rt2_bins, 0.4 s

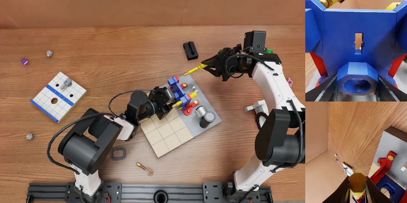R 445 -165 173, 37 69 -63, -58 -36 -73, 20. L 341 -52 97, 47 -84 -26, -88 -48 0, 44. Camera 25 33 888, 36 0 -93, 0 -100 0

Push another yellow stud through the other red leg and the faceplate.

0 128 128 129 128 128 128 255 128 128 128 128 128 128 255
